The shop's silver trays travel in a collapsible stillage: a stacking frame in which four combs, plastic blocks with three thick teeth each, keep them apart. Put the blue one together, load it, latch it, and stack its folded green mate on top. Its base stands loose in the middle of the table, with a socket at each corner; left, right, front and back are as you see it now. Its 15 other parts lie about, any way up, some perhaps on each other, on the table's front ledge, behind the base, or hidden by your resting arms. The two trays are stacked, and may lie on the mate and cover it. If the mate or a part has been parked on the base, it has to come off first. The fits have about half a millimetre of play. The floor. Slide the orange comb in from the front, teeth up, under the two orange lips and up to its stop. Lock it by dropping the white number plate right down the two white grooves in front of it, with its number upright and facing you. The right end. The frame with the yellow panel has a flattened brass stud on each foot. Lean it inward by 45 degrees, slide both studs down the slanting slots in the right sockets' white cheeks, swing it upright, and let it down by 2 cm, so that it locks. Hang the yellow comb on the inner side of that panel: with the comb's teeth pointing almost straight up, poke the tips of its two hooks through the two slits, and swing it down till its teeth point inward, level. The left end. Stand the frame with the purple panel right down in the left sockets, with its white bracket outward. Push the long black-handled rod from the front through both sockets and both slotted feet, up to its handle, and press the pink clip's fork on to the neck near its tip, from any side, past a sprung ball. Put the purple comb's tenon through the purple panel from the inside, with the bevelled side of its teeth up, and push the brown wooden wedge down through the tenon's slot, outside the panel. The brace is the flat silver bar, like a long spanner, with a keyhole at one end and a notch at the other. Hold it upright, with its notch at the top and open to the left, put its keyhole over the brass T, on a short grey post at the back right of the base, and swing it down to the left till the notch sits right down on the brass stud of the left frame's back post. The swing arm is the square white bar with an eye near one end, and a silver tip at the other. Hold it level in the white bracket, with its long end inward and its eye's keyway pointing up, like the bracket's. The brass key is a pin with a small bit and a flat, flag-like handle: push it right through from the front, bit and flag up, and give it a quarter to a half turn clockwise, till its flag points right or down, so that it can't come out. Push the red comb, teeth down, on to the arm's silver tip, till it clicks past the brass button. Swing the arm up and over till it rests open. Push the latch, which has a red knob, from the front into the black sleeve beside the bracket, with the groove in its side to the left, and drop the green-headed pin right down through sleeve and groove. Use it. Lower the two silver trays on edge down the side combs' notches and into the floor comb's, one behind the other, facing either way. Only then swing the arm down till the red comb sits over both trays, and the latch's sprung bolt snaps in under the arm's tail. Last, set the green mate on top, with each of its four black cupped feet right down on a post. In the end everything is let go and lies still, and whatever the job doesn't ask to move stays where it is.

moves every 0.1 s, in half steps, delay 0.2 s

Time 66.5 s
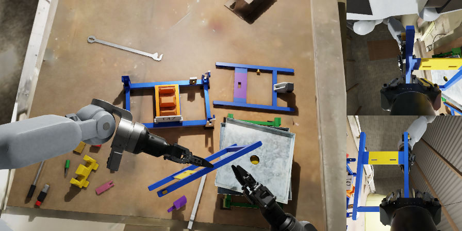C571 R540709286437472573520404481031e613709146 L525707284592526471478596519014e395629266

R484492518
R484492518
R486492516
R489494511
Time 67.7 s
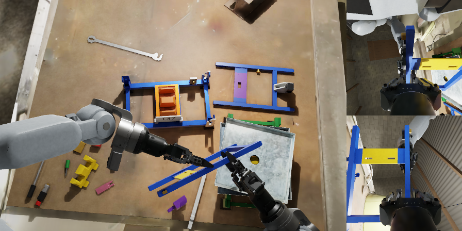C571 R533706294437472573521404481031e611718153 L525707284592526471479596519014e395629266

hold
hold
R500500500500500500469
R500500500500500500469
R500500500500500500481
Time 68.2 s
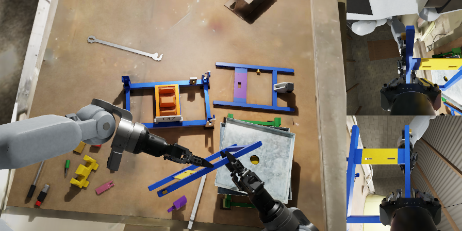C571 R533706294437472573521404481025e610718153 L525707284592526471479596519014e395629266

R500502500500500500487
R500502500500500500487
R500500500500500500487
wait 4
L500498500500500500514
L500498500500500500514
L500500500500500500512
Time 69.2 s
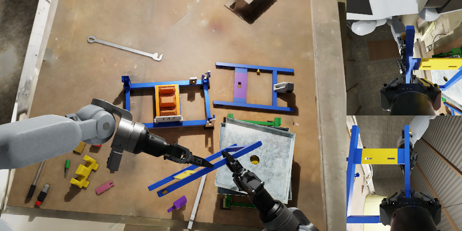C571 R533706294437472573521404481014e610718153 L525707284592526471478596519014e395629266

L498504498
L498504498
L498504498
L498504498
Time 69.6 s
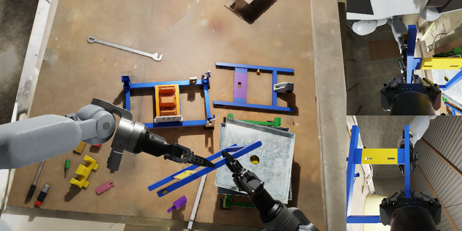C571 R533707294437472573520404481014e610718153 L526706284592526471479596519027e395629266

L480500504
L465496510
L448488522
L437484525e486478465
L449488526e501468478
L466496518
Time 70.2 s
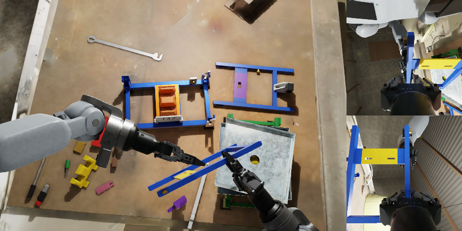C571 R533706294437472573521404481014e610718153 L518704285592526470479596519027e391630262

L483500508
L493500505e506490499
L496502502e506490501
L498504502
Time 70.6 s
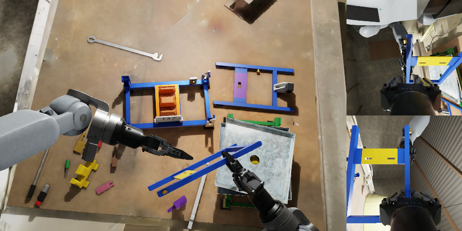C571 R533706294437472573521404481014e610718153 L512702288592526471479596519027e391626259

L498504502
L498504502
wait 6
R496502504504496496490 L491502505500494496500
R491502509507492489490 L481504510499488494500
R482500516514488480490 L466512516496478486500e475514473
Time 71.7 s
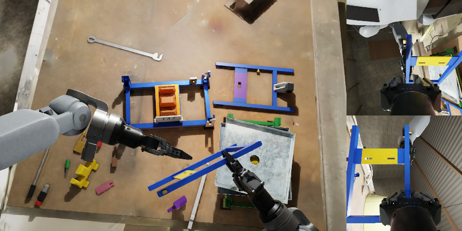C571 R533706294437472572520404480014e611719154 L511703288592526472479596519027e391626258

R476502521519482474490 L458516523496472480500e470524469
R473502525521478469490 L450540524491468477500
R473502529522478467490 L453550526491466473500
R469502532526476465490 L447572530486462469500
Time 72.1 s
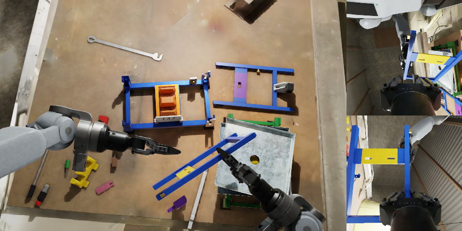C571 R529707297425475562508404472014e616722165 L504706293598515488487598514027e385632254

R466502536528472463490e567486631 L448578534484460466500
R468498538528474463490e570470637 L446584534482460470500
R470504534528474461490 L446582534483462474500
R471502529524476467490 L443572533486464480500
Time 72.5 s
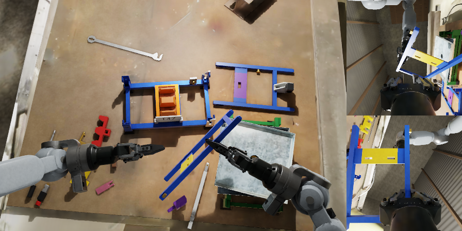C571 R522707303410487542492411454014e626722187 L493720300598491515508600504027e381650254

R476496533523480471490e524470606 L439564529486466485500e495566493
R475496531523480471490e526458606 L429546530491464493500e477548460
R477502529523480469490 L417534534496460498500
R473502531523478469490 L403518533501458506500
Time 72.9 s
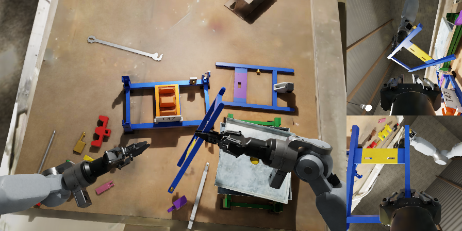C571 R515708308403504525481424438014e632718210 L481734306589481542522598498027e381663257

R470498534525476469490e501452611 L395510532503458512500
R470496536524476467490e511420615 L389500531506458515500e463490408
R472502535526478465490 L391492529510458517500e467488409
R477504531521482471490 L406490525512464513500
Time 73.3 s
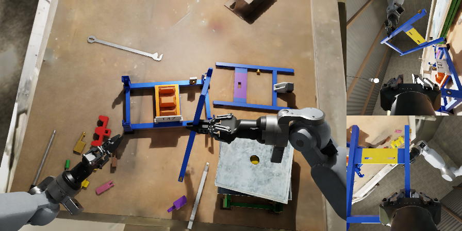C571 R509708313403523510478441423014e633710231 L460738313573486567515599505027e375665245

R481502524516484478490e494430571 L430492520509474509500
R484504522516486480490e493436561 L459494513507484505500
R484502522516486480490 L477496507502492502500
R479506525517484476490 L492498503
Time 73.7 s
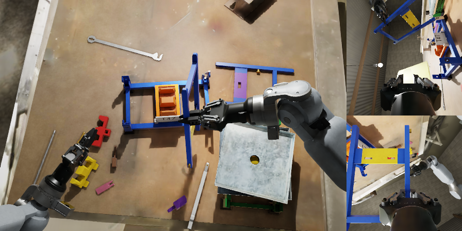C571 R505710318409541502479457412014e632695249 L442737318557487581504599514027e372664234

R473510531521480471490 L496496502
R472512533525478469490e459406577 L500496502
R470516536526478467490e452396574 L500496502
R476528535524478467490 L500496502
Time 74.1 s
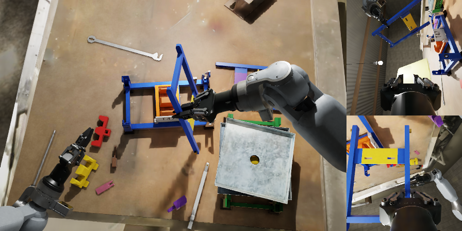C571 R500712322418557496485472405014e627683261 L440738318555487583503599514027e371663233

R475534531523480469490 L500496502
R477552531521482471490 L500496502
R475564529521480473490e439438543 L500496502
R479574527517482476490e440444537
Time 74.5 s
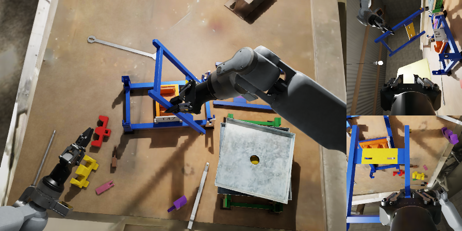C571 R495719328434575495497491400014e616667274 L440738318555487583503599514027e371663233

R485574528517486476490
R490556521512492484490
R489536513509494491490
R495518513506498495490e483482508
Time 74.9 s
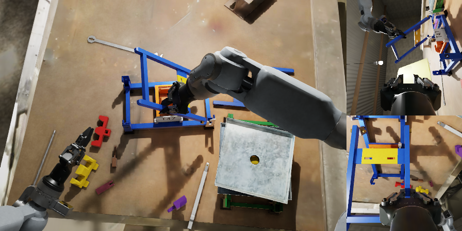C571 R491733331448585497508502400014e605659281 L440737318555486583503599514027e371663233

R497506506e490482503
R503498512
R501498510
R499498508
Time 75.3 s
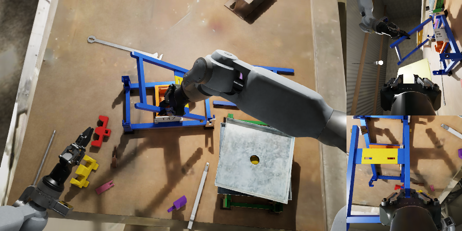C571 R490737332451587498510503401014e602658282 L440737318555486583503599514027e371663233

R499498508
R499498508
R499498506
R499498506
R498498504
R498498504
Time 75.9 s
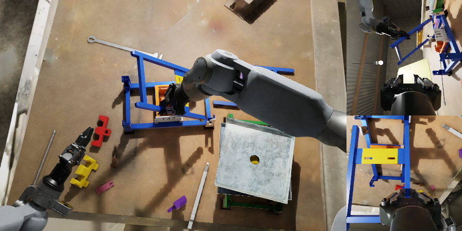C571 R490737332451587498510504401014e602658282 L440737318555486583503599514027e371663233

R500498504
R500498504
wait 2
R504502504
R511506505
R515508506
R515508504e506484497
R510506501e502484498
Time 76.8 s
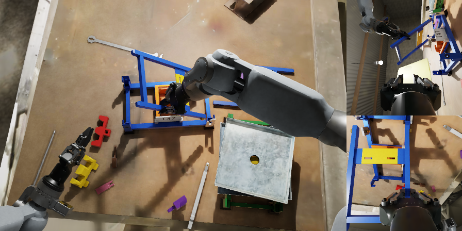C571 R490737333450587499510505401014e602657282 L440737318555486583503599514027e371663233

R506502503
hold
hold
hold
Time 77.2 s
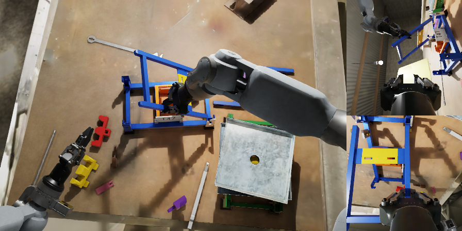C571 R492738334451587499510504401014e603656282 L440737318555486583503599514027e371663233

hold
R508506499
R514512500
R512512499
R504508496
R501504494e500484498
R503504494e500480498
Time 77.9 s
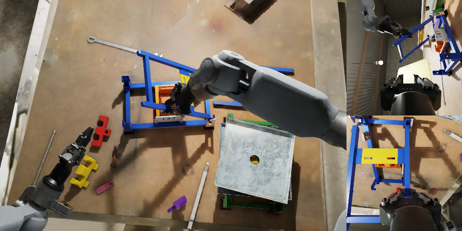C571 R494739334451587499510505401014e604656281 L440737318555486583503599514027e371663233

R504502496
R502502502498504498490
R503504508496506498490
R503504508
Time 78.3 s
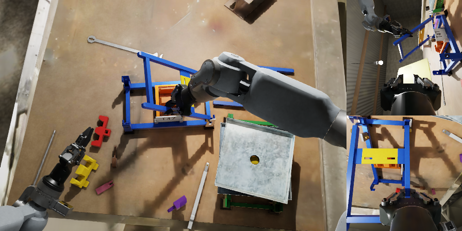C571 R494740333451587499509504401014e604654281 L440737318555486583503599514027e371663233

R501504508496504500490
R501504510494504501490e485486506
R501504510e485482506
R503502506
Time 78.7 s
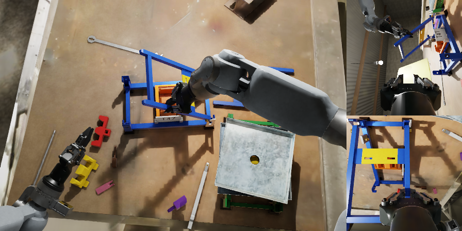C571 R494740335450587498506502400014e603654282 L440737319555486583503599514027e371663233

hold
hold
hold
hold
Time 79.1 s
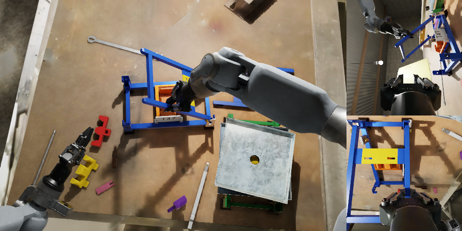C571 R495740336451587498506501400014e602652282 L440737319555486583503599514027e371663233

R502500502
R506506501
R510512501
R510510501
R510510501e500492498
R510512501e500492498
R508510501
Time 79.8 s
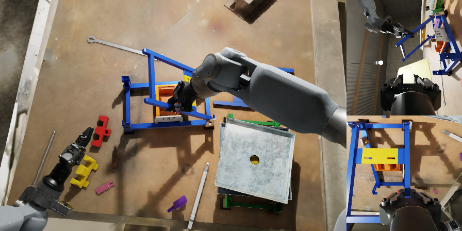C571 R496742336450587498506501400014e602652282 L440737319555486583503599514027e371663233

R508510501
R510510501
R510510501
R506508501
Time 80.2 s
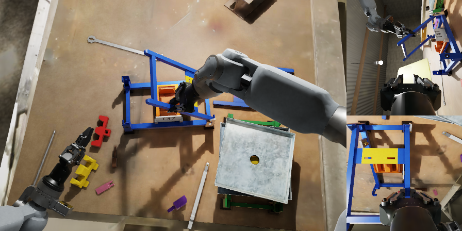C571 R497743336451587498506501400014e602651282 L440737319555486583503599514027e371663233

R502504500
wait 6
R514486500500500514490
R526472501499500526490
R537466504497502530490
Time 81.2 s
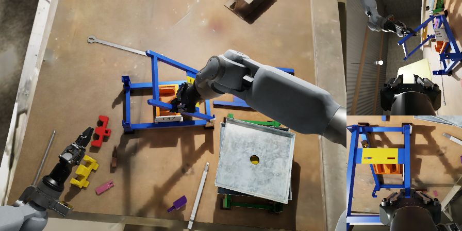C571 R499744336449586498506501400014e604652281 L440737319555486583503599514027e371663233

R536468502497500530490
R539470504497500530490
R541474503497502530490
R543476505497502530490
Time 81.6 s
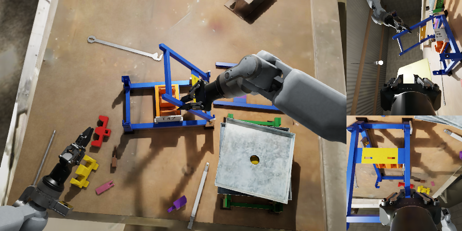C571 R505737336432573496506501400014e616657274 L440737319555486583503599514027e371663233

R545476505497502530490
R547480505497502530490
R547482505497500530490
R529492503498500516490
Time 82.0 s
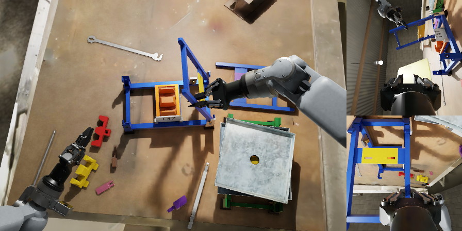C571 R514731337417556496506501400014e625663267 L440737319555486583503599514027e371663233

R525494505498502514490
R527490503498500518490
R531492505498502520490
R516496502499500510490
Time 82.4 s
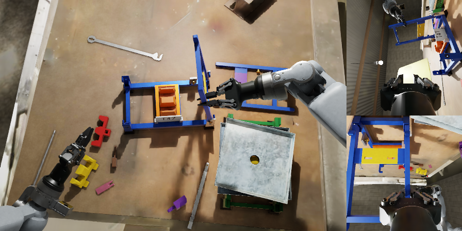C571 R519730337411545495506501400014e628668264 L440737319555486583503599514027e371663233

R512496503499500508490
R514494502499500510490
R516494502499500512490
R514494502499500510490
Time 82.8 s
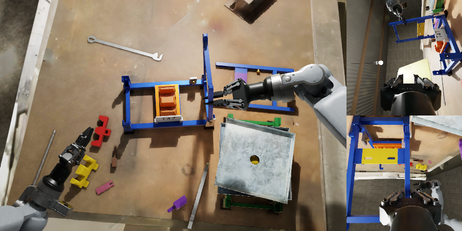C571 R524729338407535495506501400014e629672262 L440737319555486583503599514027e371663233

R512494503499500510490
R512494503499500510490
R510496501501500508490
R504496502
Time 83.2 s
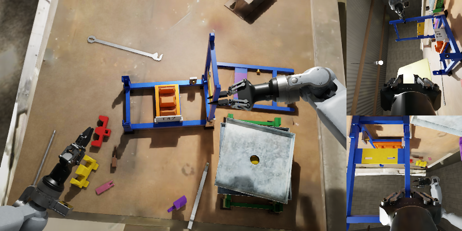C571 R527728338404529495506501400014e630674261 L440737319555486583503599514027e371663233

R500494502
R498494502
R498494502
R498494502
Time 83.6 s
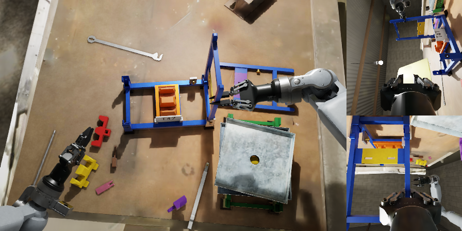C571 R528728338404527495506501400014e630676261 L440737319555486583503599514027e371663233

R498494502
R498494502
R498494500
R498496500
R498496500
R498496500
R498496500
R498496500
hold
R500496500
R500494500
R500500500
R500508500
R500514500
R500518500
R500514500
R500516500
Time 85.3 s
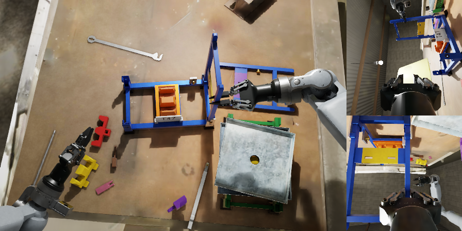C571 R528729338403526495506502400014e629676261 L440737319555486583503599514027e371663233

R502520500
R502516500
R502512500
R504510500
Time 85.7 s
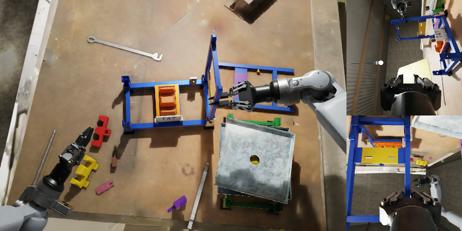C571 R528730338403525495506502400014e629677261 L440737319555486583503599514027e371663233

R504510500
R502510500
R502508500
R504508500
R504508500
R504508500
R504508500
R504508500
R502508500
R502506500
R502504500
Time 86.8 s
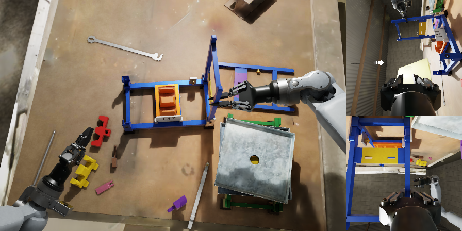C571 R528731338403526495506502400014e629677261 L440737319555486583503599514027e371663233

R502504500
R502504500
R502504500
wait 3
R500500500500500500520
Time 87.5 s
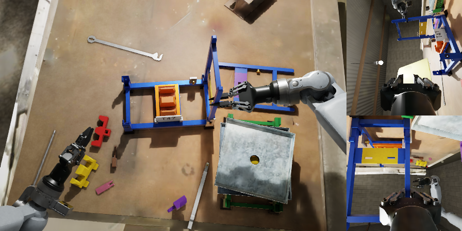C571 R528731338404526495506501400014e629678261 L440737319555486583503599514027e371663233

R500500498500500500520
R498500498500500500516
R498500496500500500505
R497500494
R497500494
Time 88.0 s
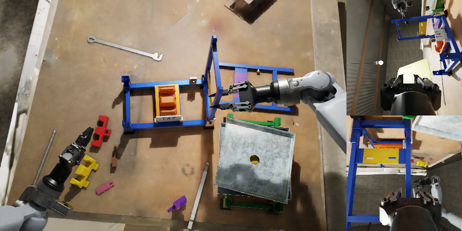C571 R529732339404526496505502400032e629677261 L440737319555486583503599514027e371663233

R497500494
R512496497
R526492497
R544486501
R555480502
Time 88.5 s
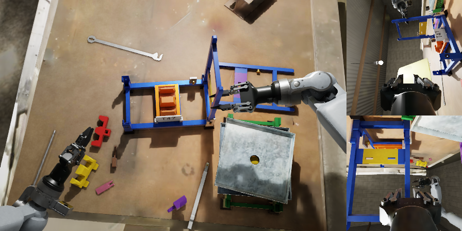C571 R530731338404526495505501400033e630677261 L440737319555486583503599514027e371663233

R545484503
R529488503
R510492499
R502494500
